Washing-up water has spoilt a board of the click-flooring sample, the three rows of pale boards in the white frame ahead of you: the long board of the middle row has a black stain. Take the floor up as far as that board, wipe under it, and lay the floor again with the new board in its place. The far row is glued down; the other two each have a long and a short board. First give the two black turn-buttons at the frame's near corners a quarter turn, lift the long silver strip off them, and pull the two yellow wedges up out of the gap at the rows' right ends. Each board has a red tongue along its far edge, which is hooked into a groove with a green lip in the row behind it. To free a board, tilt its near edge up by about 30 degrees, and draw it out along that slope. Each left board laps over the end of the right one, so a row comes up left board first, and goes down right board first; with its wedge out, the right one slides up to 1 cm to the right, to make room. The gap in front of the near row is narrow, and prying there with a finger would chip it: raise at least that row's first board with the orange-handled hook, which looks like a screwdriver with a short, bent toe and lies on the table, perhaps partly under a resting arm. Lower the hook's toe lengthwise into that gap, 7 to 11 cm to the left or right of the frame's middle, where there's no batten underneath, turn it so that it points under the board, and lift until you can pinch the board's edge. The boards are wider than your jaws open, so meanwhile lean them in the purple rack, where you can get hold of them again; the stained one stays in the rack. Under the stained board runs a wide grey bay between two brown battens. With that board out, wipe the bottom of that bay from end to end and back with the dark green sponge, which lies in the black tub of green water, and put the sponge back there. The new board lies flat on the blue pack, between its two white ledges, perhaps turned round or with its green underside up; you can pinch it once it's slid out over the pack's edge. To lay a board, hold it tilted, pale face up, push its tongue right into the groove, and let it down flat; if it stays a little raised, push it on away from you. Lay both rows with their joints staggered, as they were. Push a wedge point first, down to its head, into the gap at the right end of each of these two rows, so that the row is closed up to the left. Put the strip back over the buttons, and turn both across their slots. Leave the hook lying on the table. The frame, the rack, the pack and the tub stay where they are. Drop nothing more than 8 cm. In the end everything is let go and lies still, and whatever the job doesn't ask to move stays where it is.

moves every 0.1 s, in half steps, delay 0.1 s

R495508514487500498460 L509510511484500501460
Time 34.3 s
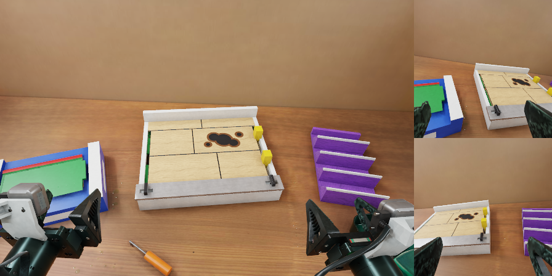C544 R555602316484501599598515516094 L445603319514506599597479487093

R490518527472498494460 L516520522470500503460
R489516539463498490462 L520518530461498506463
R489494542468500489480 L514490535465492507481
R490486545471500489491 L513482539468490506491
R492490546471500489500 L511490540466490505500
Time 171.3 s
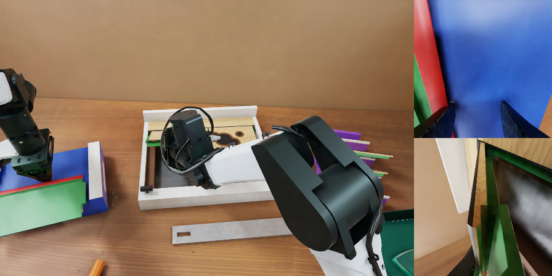C544 R476632383455545577505588452012 L406637357499600505470495595050

R509470464 L502442480532498514508
R506460467 L507454460534498515500
R504432474 L513464435535498516500
R505406476 L512470425539496518500
R502394484506504505490 L513472418538496520500
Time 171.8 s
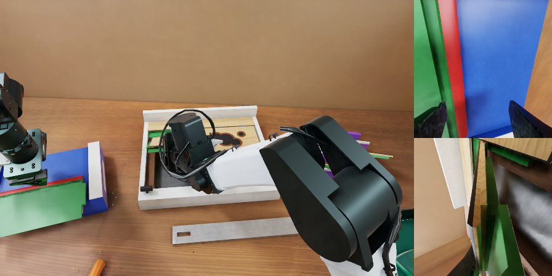C544 R477632377457549576508586449012 L407631352491596526470473592062

R499392492510504507490 L512474415538494520500
R498414496511502508490 L511476417538494520500
R494432501510502507490 L513478418538494520500
R494442501510502507490 L512480419538496520500
R494442501510502507490 L513482418539496521500
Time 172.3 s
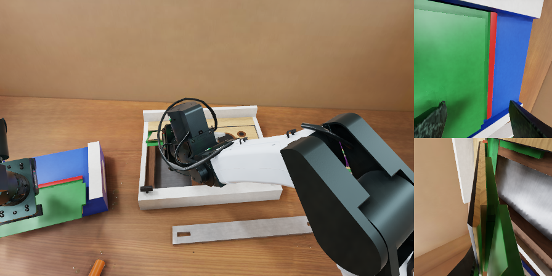C544 R478624375458550576508585448012 L411626333477581554475441577062

R493442503510502507490 L511484424536496519500
R493442503510502507490 L508486434533496516500
R495446504510502507490 L502490460521496512500
R496460505506500505490 L500502470516496509500
R498480503 L499508474513496509500
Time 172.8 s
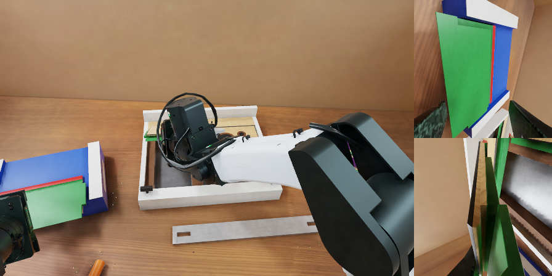C544 R478619375457547577506587450012 L414622320468562571480422559062

R498492503 L499516477508498506500
L497512490506498505500
R499496502 L497512498505500504500
L498522496
L498520496
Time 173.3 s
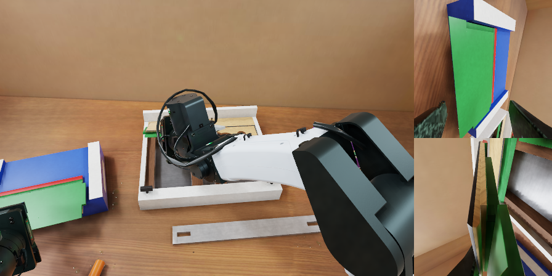C544 R478617375457546578505587452012 L415625317466558574482418555062

L498518499
L498520499
L497522498
L498516496
L500510497
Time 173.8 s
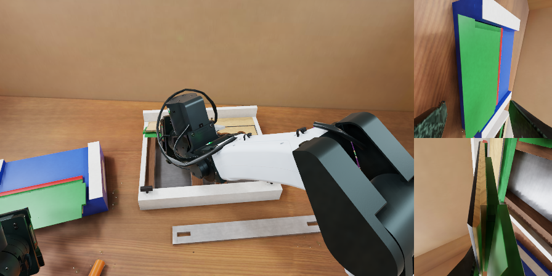C544 R478617375457546578505587451012 L415628317466557575482418554062

L498504499
L498504499
L498504499
L498504499
hold
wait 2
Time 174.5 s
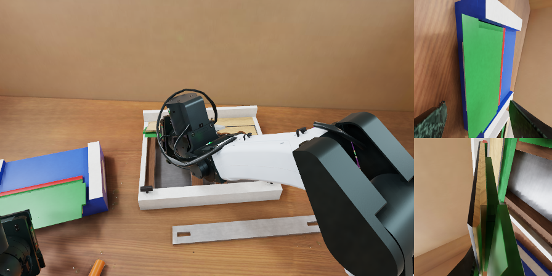C544 R478617375457546578505587451012 L415629316466557575482418555062

hold
R521494485500502500490 L494504505
R541488468 L493508510
R564490450498504499490 L495512511
R571498443496504499490 L499512509
